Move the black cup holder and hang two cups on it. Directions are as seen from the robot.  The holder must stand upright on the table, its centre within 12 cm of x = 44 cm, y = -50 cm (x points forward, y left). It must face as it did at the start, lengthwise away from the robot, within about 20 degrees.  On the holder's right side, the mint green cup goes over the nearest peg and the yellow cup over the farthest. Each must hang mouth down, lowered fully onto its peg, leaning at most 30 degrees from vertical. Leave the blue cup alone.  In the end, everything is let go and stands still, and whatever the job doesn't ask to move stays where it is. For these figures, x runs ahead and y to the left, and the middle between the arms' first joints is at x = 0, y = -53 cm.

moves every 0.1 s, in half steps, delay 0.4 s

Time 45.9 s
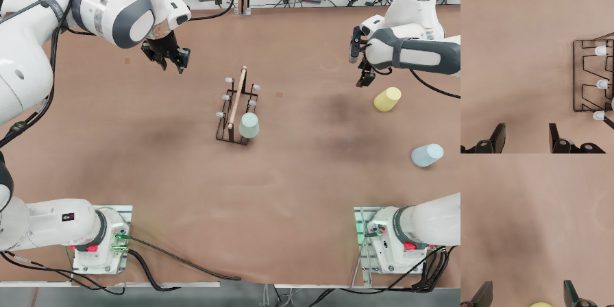C573 R617726386501600497522502597073e636601285 L452687373500600499597500477046e389599272

R580506472e511494477
R534502486e502496484
R506498497
R496498501
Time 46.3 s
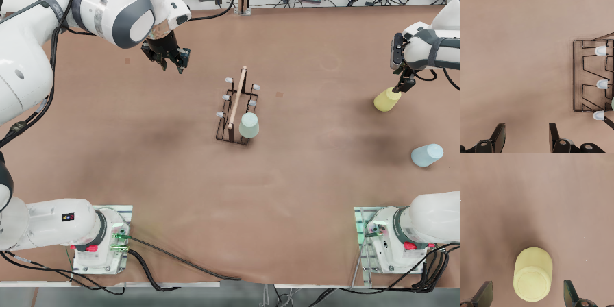C573 R649730381500600497523503597073e642600282 L452687373500600499597500477046e389599272

R496498503
R496498503
R496498503
R496498503
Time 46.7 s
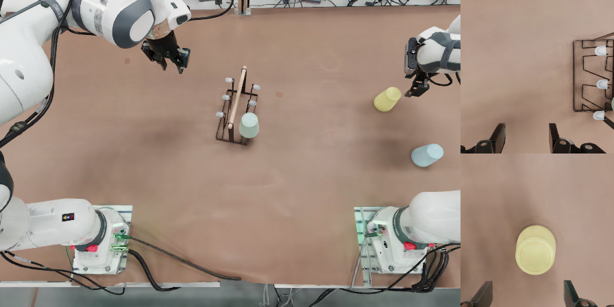C573 R657731378500600498523502597073e644599280 L452687373500600499597500477046e389599272

R496498501
hold
hold
hold
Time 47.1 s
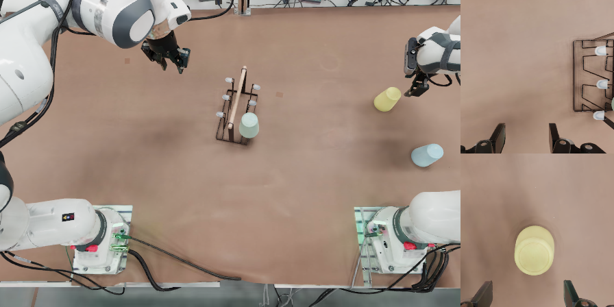C573 R657731379500600499522501597073e644599280 L452687373500600499597500477046e389599272

hold
hold
hold
hold
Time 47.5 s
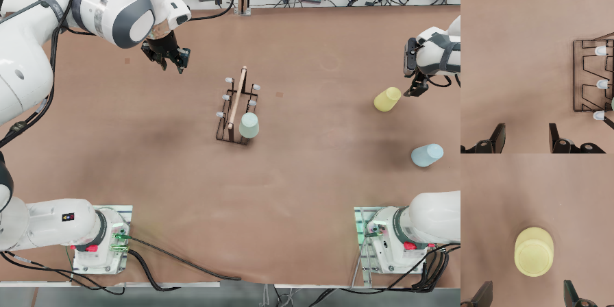C573 R656730379500600500522500598073e643599279 L452687373500600499597500477046e389599272

R491524505500500500512
R485548510500500500512
R480570511500500500512
R480582513
R486570512
R492566513
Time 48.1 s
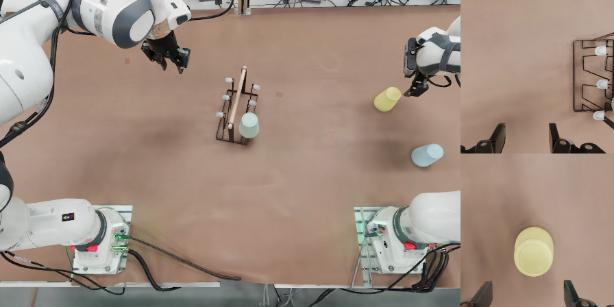C573 R656731379500600500522500598078e643599280 L452687373500600499597500477046e389599272

R496556512
R496550512
R496540512
R497536510
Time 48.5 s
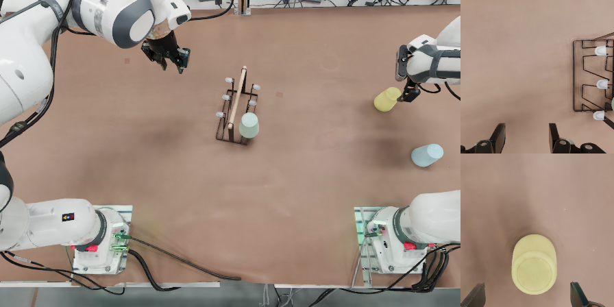C573 R654739379500600501521499598084e644601284 L452687373500600499597500477046e389599272

R497534510
R497532510
R497534510
R497534510
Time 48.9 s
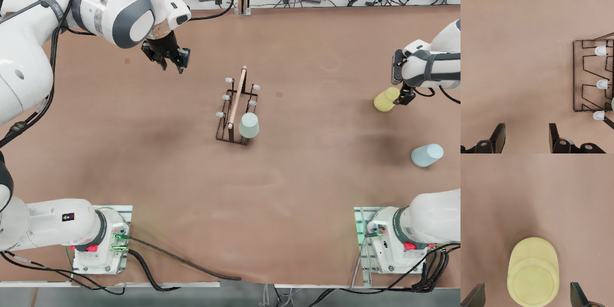C573 R654745379500600501521499598084e644603289 L452687373500600499597500477046e389599272

R497534508
R497530508
R497524508
R499518508
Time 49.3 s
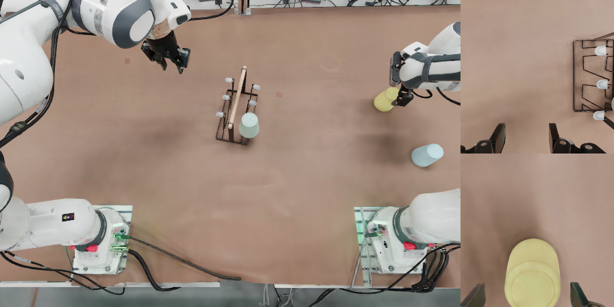C573 R654748379500600501521499598084e645604291 L452687373500600499597500477046e389599272

R499514510
R499514510
R499512510
R499510510
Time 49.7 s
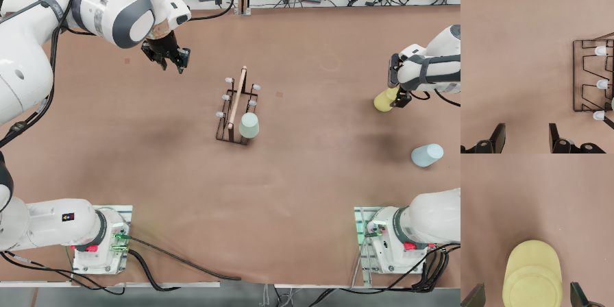C573 R654750379500600501521499598084e645604292 L452687373500600499597500477046e389599272

R501506510
R501502508
R503498504
hold
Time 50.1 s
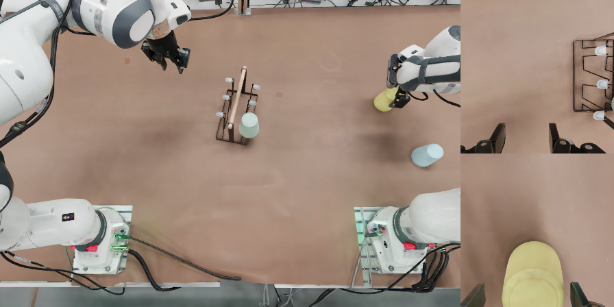C573 R653751379500600500522500597084e645605293 L452687373500600499597500477046e389599272

R502496498
R503498496
R503498496
R503498494
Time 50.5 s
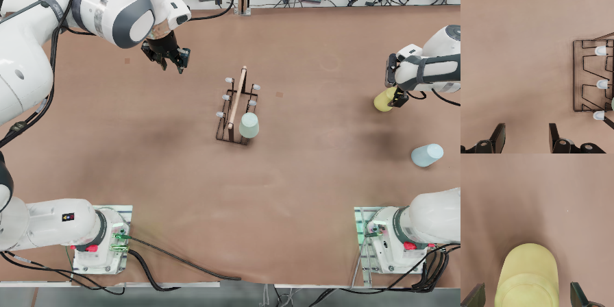C573 R653752381500600500522500597084e645606295 L452687373500600499597500477046e389599272

R503498496
R501498494
R503498494
R501498494
R501498496
R501498496
R501498496
R499498496
R499498496
R498498498
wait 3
R500498498500500500460
R500498498500500500460
R500498498500500500460
R500498498500500500460
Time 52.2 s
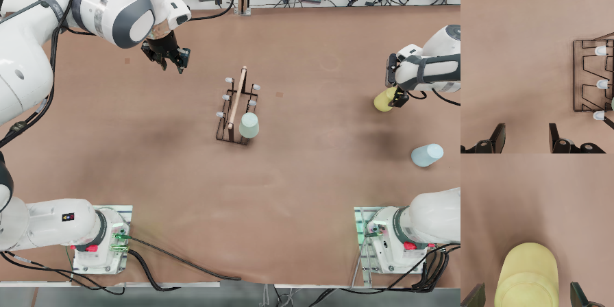C573 R653752381500600500522500597084e645606295 L452687373500600499597500477046e389599272

R500500498500500500460
R500500498500500500460
R496470499500500500460
R494440499
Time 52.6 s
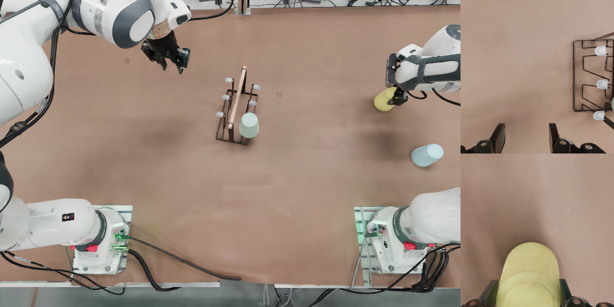C573 R653752381500600500522500597062e645606295 L452687373500600499597500477046e389599272

R460410499
R429390501
R405404501
R395428502
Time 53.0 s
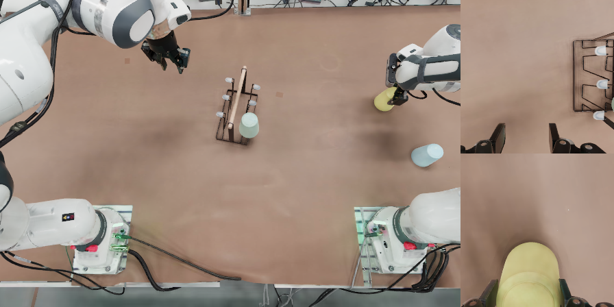C573 R653751380500600499522500598062e645605293 L452687373500600499597500477046e389599272

R395452500
R421478500
R423484500
R421482502
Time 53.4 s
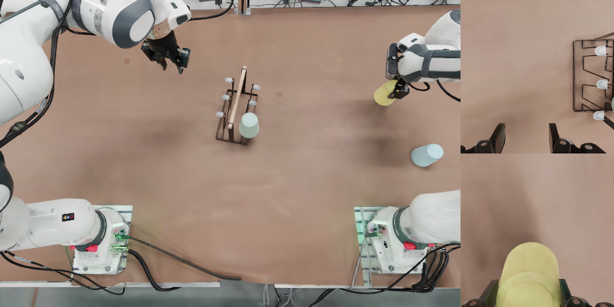C573 R645737380501600500522500598062e642601285 L452687373500600499597500477046e389599272

R409476504
R423476506
R418470509
R414468511
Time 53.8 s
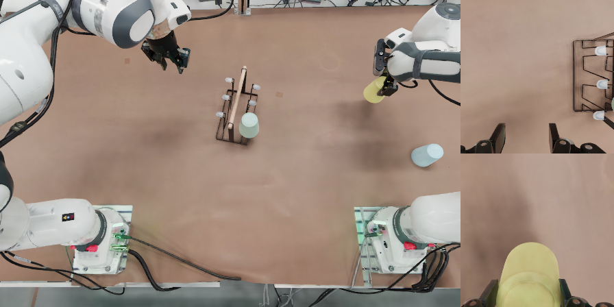C573 R633732380501600500522500598062e639599280 L452687373500600499597500477046e389599272

R403464513
R418472513
R414470513
R412470512
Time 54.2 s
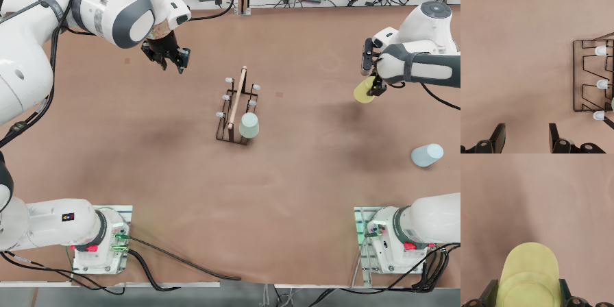C573 R622729378501600500522500598062e637599278 L452687373500600499597500477046e389599272

R402468511
R418472511
R414472513
R412472512
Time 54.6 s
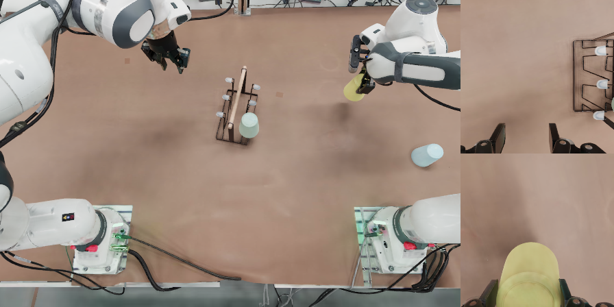C573 R611725378502600500522500598062e635599277 L452687373500600499597500477046e389599272

R399470513
R413476515
R409478514
R407480518
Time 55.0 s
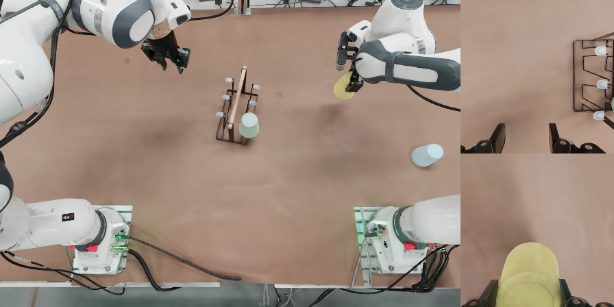C573 R600720378502600500522499598062e634599277 L452687373500600499597500477046e389599272

R397478519
R411486520
R407486520
R402486521
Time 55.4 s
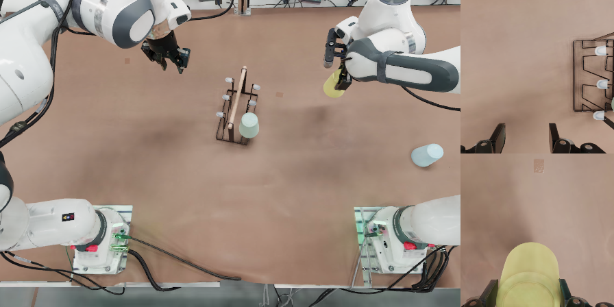C573 R589715377501600501522499598062e632599276 L452687373500600499597500477046e389599272

R392484522
R408490522
R404488522
R400488521
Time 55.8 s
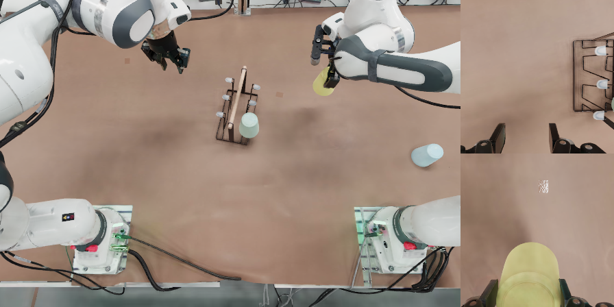C573 R578711377501600501522498598062e630599278 L452687373500600499597500477046e389599272

R390484520
R405490520
R401492519
R397496519
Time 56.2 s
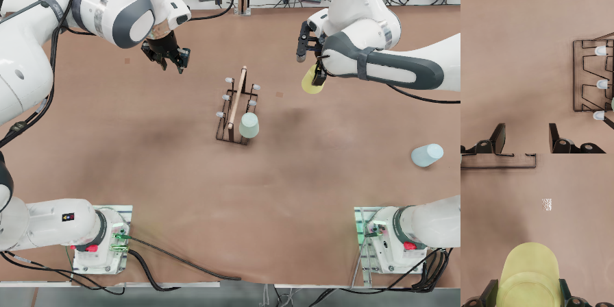C573 R567707377502600501522498597062e628600280 L452687373500600499597500477046e389599272

R386494519
R401500519
R397502519
R399506519
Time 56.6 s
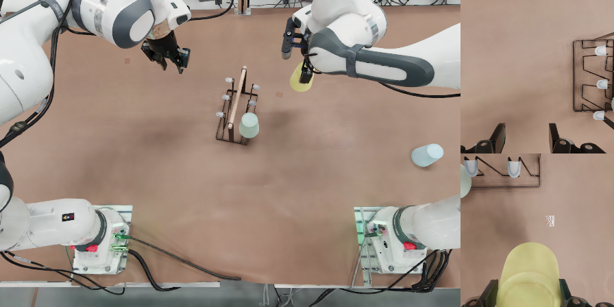C573 R556703377502600502522498597062e626602284 L452687373500600499597500477046e389599272

R397508519
R401510517
R419512515
R429514515
